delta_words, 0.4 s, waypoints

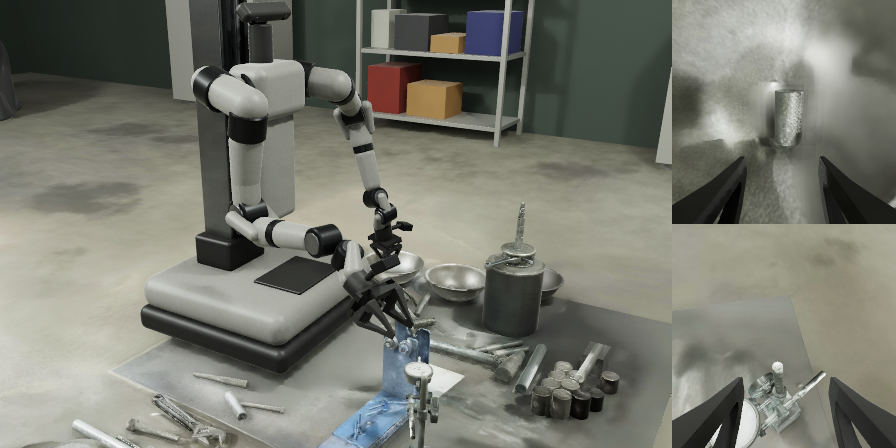R 121 621 1127, 63 47 -62, -70 0 -71, 53. L 173 867 2026, 18 97 14, 59 1 -81, 45. Base. Camera 947, 0 34 94, 100 0 0

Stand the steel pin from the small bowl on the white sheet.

R right 0 tipaway 0 open 1 L right 2 down 31 away 4 tipnear 1 close 1 B500500500
